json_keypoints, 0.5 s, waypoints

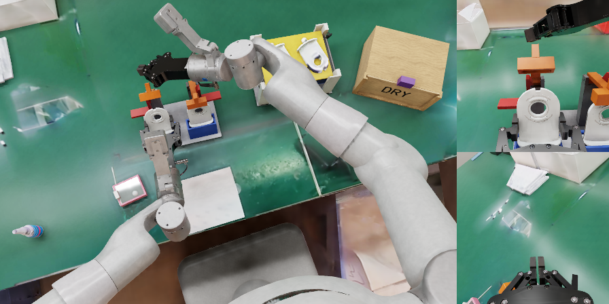R 613 88 181, 45 78 -43, 72 -60 -34, 3. L 503 97 103, 94 -10 -31, -11 -99 0, 53. Camera 173 37 1036, 22 -8 -97, -33 -94 0
{"right": {"points": [559.0, -5.6, 232.4, 604.8, 95.2, 184.7, 621.1, 81.5, 177.0]}, "left": {"points": [389.8, 109.5, 140.0, 499.3, 60.5, 102.9, 507.2, 133.5, 102.6]}}

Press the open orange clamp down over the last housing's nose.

{"right": {"points": [559.0, -5.7, 232.3, 605.0, 95.0, 184.6, 621.0, 81.7, 177.0]}, "left": {"points": [395.3, 109.1, 137.0, 506.7, 80.7, 98.9, 510.1, 112.9, 98.7]}}
